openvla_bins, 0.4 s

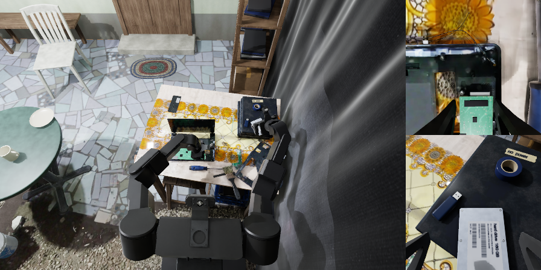R 322 -66 1327, -28 -20 94, 91 -36 20, 100. L -1 121 1373, 36 50 78, -5 85 -52, 44. Camera 1265, -2 -51 -86

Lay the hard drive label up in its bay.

134 131 143 129 127 127 218 123 120 116 127 128 127 112
